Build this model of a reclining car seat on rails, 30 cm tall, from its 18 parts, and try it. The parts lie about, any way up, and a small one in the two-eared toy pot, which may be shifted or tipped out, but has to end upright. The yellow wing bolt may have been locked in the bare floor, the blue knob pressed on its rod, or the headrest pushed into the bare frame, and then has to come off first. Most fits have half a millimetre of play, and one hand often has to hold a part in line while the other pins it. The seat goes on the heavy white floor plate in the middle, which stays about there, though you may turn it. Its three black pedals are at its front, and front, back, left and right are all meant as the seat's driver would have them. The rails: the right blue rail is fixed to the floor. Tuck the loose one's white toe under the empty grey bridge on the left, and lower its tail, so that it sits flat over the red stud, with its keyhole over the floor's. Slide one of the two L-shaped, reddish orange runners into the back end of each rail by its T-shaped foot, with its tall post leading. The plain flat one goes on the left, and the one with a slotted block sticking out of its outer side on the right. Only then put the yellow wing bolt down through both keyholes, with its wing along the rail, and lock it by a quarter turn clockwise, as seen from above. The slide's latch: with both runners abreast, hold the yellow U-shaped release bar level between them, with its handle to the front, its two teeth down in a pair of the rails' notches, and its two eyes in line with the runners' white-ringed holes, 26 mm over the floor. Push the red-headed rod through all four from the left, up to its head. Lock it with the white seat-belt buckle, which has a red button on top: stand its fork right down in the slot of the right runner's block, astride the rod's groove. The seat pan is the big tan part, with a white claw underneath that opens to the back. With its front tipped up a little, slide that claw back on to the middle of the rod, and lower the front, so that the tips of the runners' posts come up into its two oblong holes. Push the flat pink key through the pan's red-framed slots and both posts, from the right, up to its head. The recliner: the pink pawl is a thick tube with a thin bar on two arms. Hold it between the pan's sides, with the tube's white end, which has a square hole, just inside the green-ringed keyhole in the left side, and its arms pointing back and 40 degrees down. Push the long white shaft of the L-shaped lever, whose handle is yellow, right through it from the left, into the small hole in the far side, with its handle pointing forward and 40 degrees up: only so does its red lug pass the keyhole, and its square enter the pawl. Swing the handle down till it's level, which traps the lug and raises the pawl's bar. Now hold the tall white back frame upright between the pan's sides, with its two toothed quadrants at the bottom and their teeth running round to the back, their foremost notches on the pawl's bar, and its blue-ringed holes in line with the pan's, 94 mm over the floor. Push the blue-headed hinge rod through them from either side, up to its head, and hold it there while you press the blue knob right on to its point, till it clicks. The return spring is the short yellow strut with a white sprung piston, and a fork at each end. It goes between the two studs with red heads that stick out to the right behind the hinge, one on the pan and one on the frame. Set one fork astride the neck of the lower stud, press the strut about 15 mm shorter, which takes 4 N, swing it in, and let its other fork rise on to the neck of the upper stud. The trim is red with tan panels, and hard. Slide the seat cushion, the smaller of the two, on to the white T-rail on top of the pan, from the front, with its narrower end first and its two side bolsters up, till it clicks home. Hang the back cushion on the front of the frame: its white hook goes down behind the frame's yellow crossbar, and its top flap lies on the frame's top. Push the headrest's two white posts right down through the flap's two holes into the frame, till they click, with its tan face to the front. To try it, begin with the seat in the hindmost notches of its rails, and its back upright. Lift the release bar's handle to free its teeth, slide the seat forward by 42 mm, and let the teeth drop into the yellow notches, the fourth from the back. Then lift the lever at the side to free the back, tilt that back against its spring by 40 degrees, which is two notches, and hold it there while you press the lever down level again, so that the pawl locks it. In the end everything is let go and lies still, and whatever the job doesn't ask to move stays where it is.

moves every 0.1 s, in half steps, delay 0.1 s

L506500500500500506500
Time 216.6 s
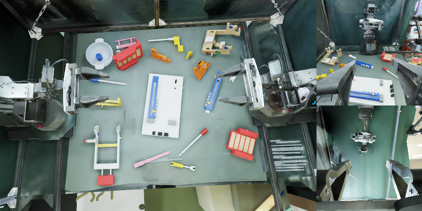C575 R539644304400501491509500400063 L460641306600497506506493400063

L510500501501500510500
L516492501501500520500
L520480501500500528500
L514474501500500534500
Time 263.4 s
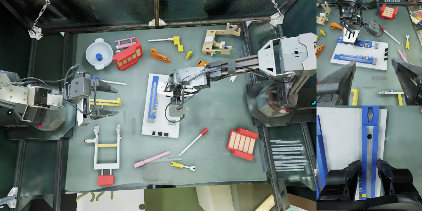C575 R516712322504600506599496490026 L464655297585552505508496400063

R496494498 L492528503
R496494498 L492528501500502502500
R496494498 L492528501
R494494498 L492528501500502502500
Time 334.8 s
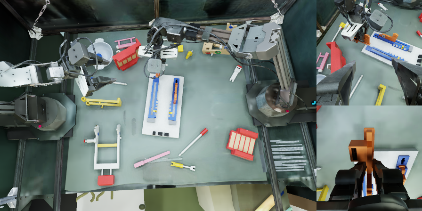C575 R496704348500597475599497488008 L458656325577555532541496409063

R490520501 L498510496
R494522502 L498510498
R498526500 L498510498
R500528500 L498510496
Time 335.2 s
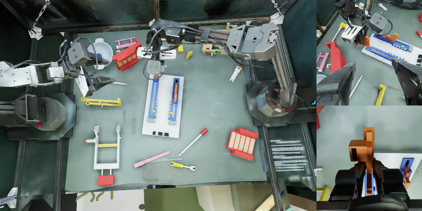C575 R494705348498597476599499489008 L458656325577555532541496409063

R502524498 L498510498
R502522498 L498510498
R502518498 L498512496
R502518498 L498510496
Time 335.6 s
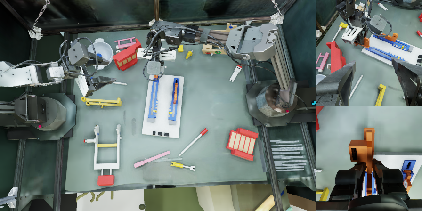C575 R494707348498597476599499489008 L458656325577555532541496409063

R500514498 L498510496
R502514498 L498510498
R502514498 L498510498
R500514498 L498510496
R502514498 L498510498
R502514498 L498510498
R502514500 L498510496
R502514498 L498510498
R502516498 L498510498
R502514498 L498510498
R500510498 L498510498
R500506500 L498510496
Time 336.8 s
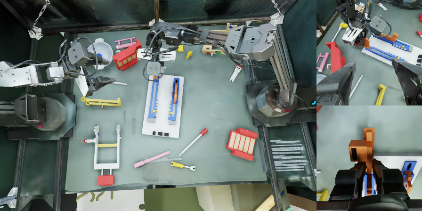C575 R494708348499597476599499489008 L458656325577555532541496409063

R502506500 L498510498
L498510498
R502504500 L498510496
R502504500 L498508498
R502504500 L498510498
R502506500 L498510498
L498508498
L498510498
R502506500 L498508498
L498508498
R502504500 L498508498
R502504498 L498508498
R502508498 L498508498
R502510496 L498508496
R502514496 L498508498
R502514494 L498508498
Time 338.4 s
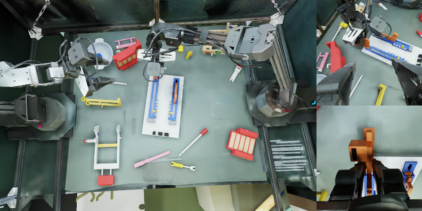C575 R495709348499597476599499489008 L458657325577555532541496409063

R502512492 L498508498
R501510490 L498508498
R501506488 L498508498
R501504486 L500508496
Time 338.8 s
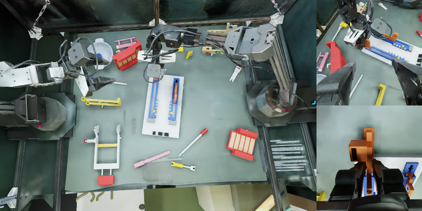C575 R495710347499597476599499489008 L458657325577555532541496409063

R499504482 L498508498
R499504478 L498508498
R500504472 L500508496
R498504468 L498508498
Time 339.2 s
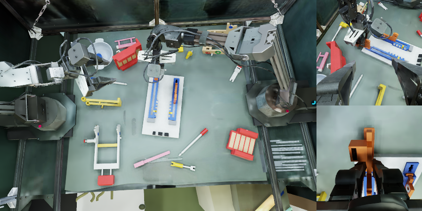C575 R495710347498597477599499488008 L458657325577555532541496409063

R498504466 L498508498
R498504470 L498508498
R500504476 L498508498
R499504478 L500506498
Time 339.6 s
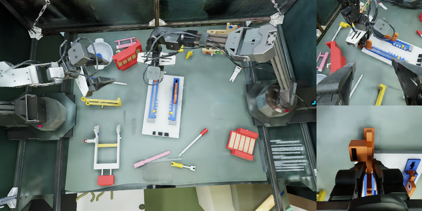C575 R494710345498597477599499489008 L458657325577555532541496409063

R501504482 L500504498
R501504482 L500504498
R501504482 L500504498
R501504480 L500504498
R501504482 L500504500
R501504484
R501504482 L500504498
R501504482
R501504482
R499504484 L500504500
R501504486 L500504500
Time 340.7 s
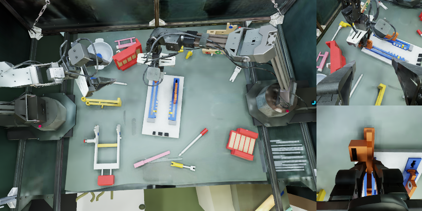C575 R494710344498597477599499489008 L458657325577555532540496409063

R501504486 L500504500
R501504486
R501504488
R501502488
R501504488
R503504488
R501504488
R501504486
R503504488
R501504488
R499502486
R501504488
R501504482
R500502476
R498502468
R496502462
R495502454
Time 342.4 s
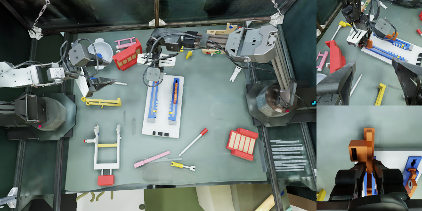C575 R494710342498597477599499488008 L458658325577556531540496409063

R495502454
R497504452
R495502450
R495502448
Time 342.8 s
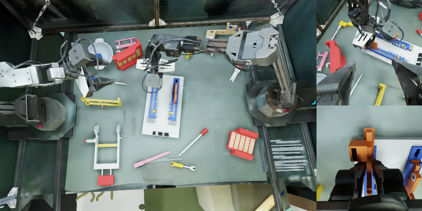C575 R494710337498597477599499488008 L458658325577556531540496409063

R494502437
R494502441
R490502433
R493504427496496500493
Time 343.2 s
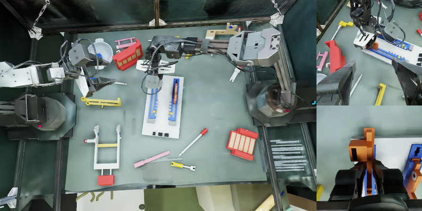C575 R493710336498598478599499486008 L458658325577556531540496409063

R491504425496496500493
R492502429496494500493
R492502431494494500493
R492504435494494500493
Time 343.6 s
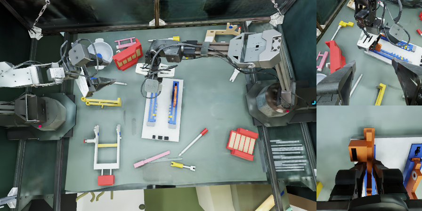C575 R493710332498598479599499486008 L458658325577556531540496409063

R494502437494494500493
R494502436496494500493
R494504434494496498493
R494504436494496498493
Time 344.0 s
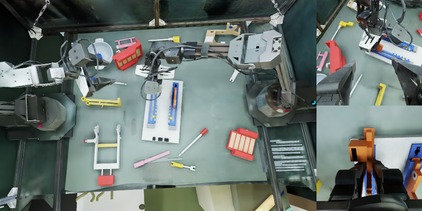C575 R493710331497598479599499486008 L458658325577556531540496409063

R496504442494496500493
R495502448496494500493
R495504452494496500493
R495502452494496500493
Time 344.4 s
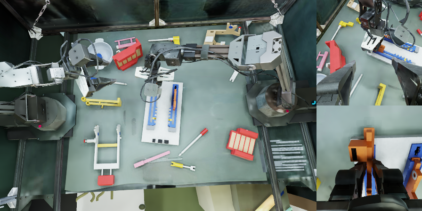C575 R492710329498598479599499486008 L458658325577556531540496409063

R495504452494496500493
R495504452494496500493
R495504452494496500493
R497504452494494498493
R497504452494494498493
R497504452494496498493
R495504452496496500493
R497504452494496500493
R497504450494494498493
R497502452494496498493
R495504450494494500493
R495504452494496500493
R495504450494494500493
R495504452494496500493
R495504450494494500493
R495504452494496500493
R495504452494496500493
R497504450494494498493
R497504452494494498493
R495504450494494500493
R495504452496496500493
R500500500500500500493
hold
R498500494
R498500496
R498500496496498500493
R498502498494496502493
R498504500490496501493
R498504500488496501493
R498504496490498501493
R499504492492498500493
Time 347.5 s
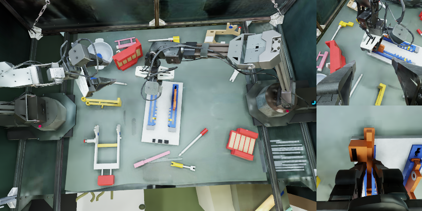C575 R492710329497596474599500488008 L458658325577556531540496409063

R499504488
R497504486
R497504480
R496502476
R496504474
R496504472
R496504472
R496504472
R496504472
R496504472
R496504470
R496502472
R496504472
R496504472
R496504472
R496502472
R496504472
R496504472
R496504472
R496504472
R497504478
R497502484498498500493
R497502484
R499500488
R498500494500500500493
R498500496
R498500496
R498500496
R498500494
R498500496
R498500494
R498500496
R498500496
R498500496
R498500496
R498500496
R498500496
R498500496
R498500496
R498500496
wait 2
R498500496
hold
R500500496
hold
R498500496500500500514
R498500498500498500512
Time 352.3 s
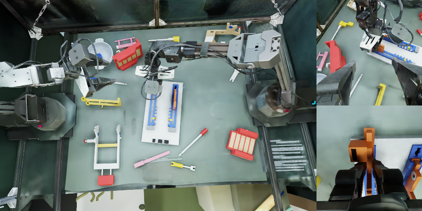C575 R492710329497596473599500487009 L458658325577556531540496409063

R500500498500498500508
hold
R503500508
R505502518
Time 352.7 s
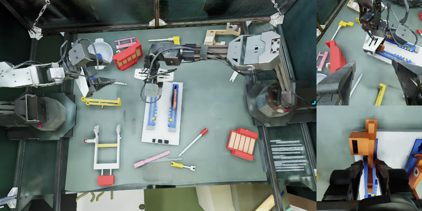C575 R492710326497596473599500490018 L458658325577556531540496409063

R505500520
R505502522
R505502522
R505502522
R505502522
R505502522
R505502522
R505502522
R505502522
R505502520
R505502518
R505502518
R505502518
R505502520
R503500516
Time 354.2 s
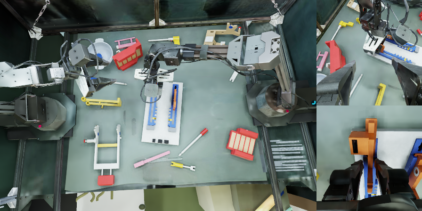C575 R492710327497596473599500489018 L458658325577556531540496409063

R503502510
R503502508
R503502508
R503502508
R503502510
R501500510
R503502508
R501500508
R504502506
R501502508
R501500508
R501502508
R501502508
R501500508
R501502508
R504500506
R502502506
R501500508
R502502506
R502500506
R502502506
R502502506
R502500504
R502500506
R502502504
R502494506
R502490504
R502484504
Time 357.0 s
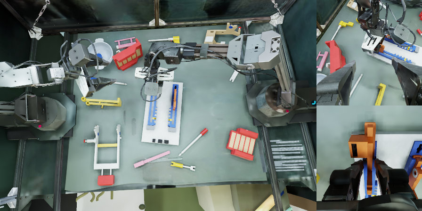C575 R492710328498596473599499488018 L458658325577556531540496409063

R498478500
R494478496
R491478491
R489478491
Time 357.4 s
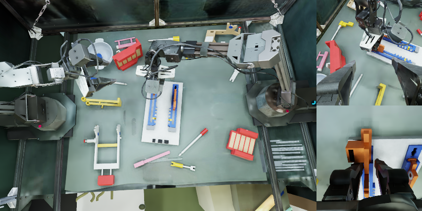C575 R494709330499596473599497488018 L458658325577556531540496409063

R489480489
R489480489
R489480489
R489480489
R489480489
R489480489
R489482489
R491482489
R491484489
R493484492
R491484489
R491484489
R491484489
R493484490
R493484490
R493484490
R493484490
R493484490
R493484490500500504481
R493484490500500504481
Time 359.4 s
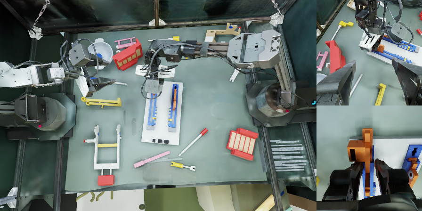C575 R493709330498596473599499488008 L458658325577556531540496409063

R495486492500500502492
R495486492500500504492
R495486492500498504493
R494488494
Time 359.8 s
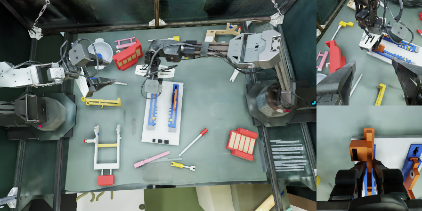C575 R493709330498596473599498488008 L458658325577556531540496409063

R495486492
R497488492
R495486492
R495488492
R495488492
R495486492
R495488492
R495488492
R497488492
R496490494
R497488492
R497490492
R498490494
R497490492
R497490492
R497488492
R497490492
R499492492
R496492494500500502493
R499496490
R499498486
R499498480
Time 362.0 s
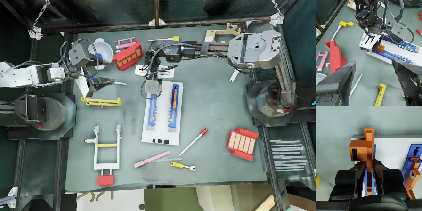C575 R492709329497596474599499488008 L458658325577556531540496409063

R498498476
R499496478
R499496480
R501496482
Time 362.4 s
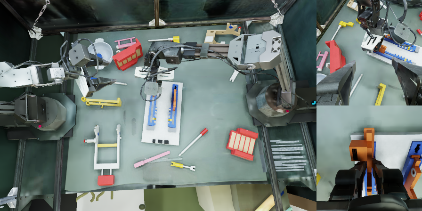C575 R492709328497596474599500488008 L458658325577556531540496409063

R501498482
R501496486
R501498488
R501496488
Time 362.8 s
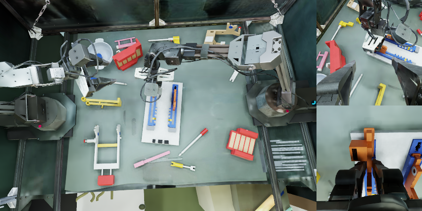C575 R492709327497596474599500488008 L458658325577556531540496409063

R501496488
R501496488
R501496488
R503496490
R503498490
R503496490
R503496490
R501496490
R501496488
R501496490
R503498488
R503496490
R501496486
R499496480
R500496474
R500496470
R498496466
R498496466
R498496468
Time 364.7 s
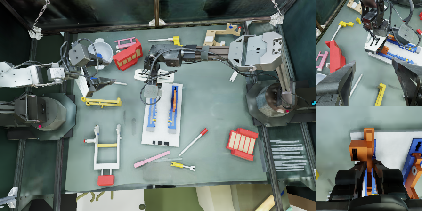C575 R492709324497597474599500488008 L458658325577556531540496409063

R500496476
R501498482
R501496486
R501496486
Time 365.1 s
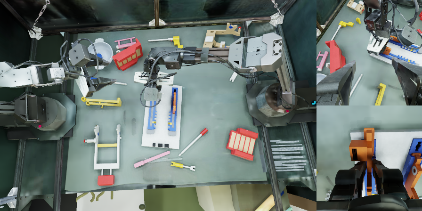C575 R491709323497597474599500489008 L458658325577556531540496409063

R501496486
R501496486
R501496486
R501496486
R501496486
R501496488
R501498490
R500498494
hold
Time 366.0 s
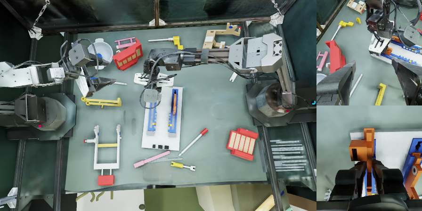C575 R492709321498596473599499488008 L458658325577556531540496409063

R500498504
R500498504
R500498504
R500498504
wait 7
R498498496
R499500490
R497498484
R496498476
R496498472
R496500472
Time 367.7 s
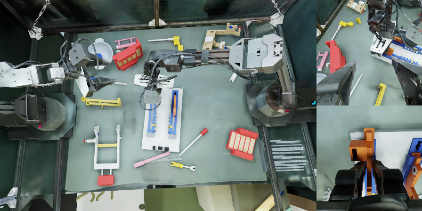C575 R492709319498596473599499488008 L458658325577556531540496409063

R496498476
R497498484
R497498486
R495498488
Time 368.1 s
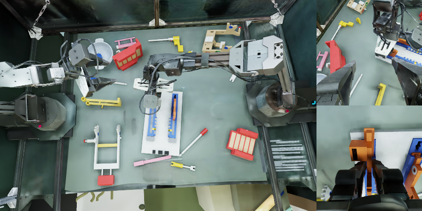C575 R491709315498596473599499488008 L458658325577556531540496409063

R497500490
R496498494
R496498496
hold
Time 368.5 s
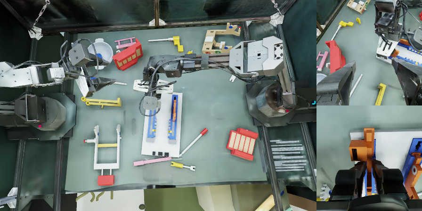C575 R491709314498596473599499489008 L458658325577556531540496409063

hold
hold
hold
R496498500
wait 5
R500498506
R499500510
R499498516
R499496522
R500498528
R498496532
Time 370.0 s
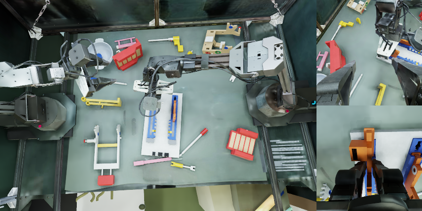C575 R491709314498596473599499488008 L458658325577556531540496409063

R498496532
R498496536
R497496542
R497498542
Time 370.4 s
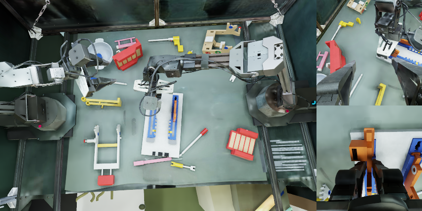C575 R492708314499596473599498489008 L458658325577556531540496409063

R497498546
R495498548
R497500546
R496500540
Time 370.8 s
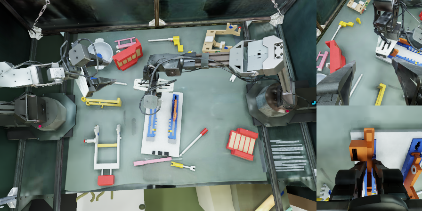C575 R492708316499596472599498489008 L458658325577556531540496409063

R496500538
R496500536
R498502536
R498502536
